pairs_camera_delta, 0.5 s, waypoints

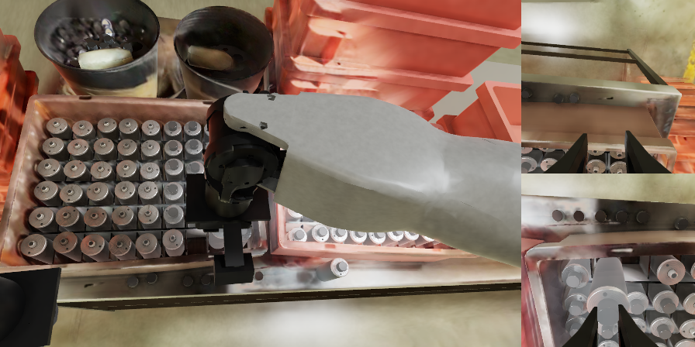R -57 73 453, -18 50 85, -98 1 -21, 16. L -252 162 337, -18 47 86, -97 4 -22, 29. Camera 602, 20 -43 -88

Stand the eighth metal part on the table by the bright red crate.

R: position x=+82 y=-31 z=-76 rotation rx=+0.6 ry=-0.2 rz=+1.5 grip=-16 | L: position x=+0 y=+0 z=+0 grip=+1
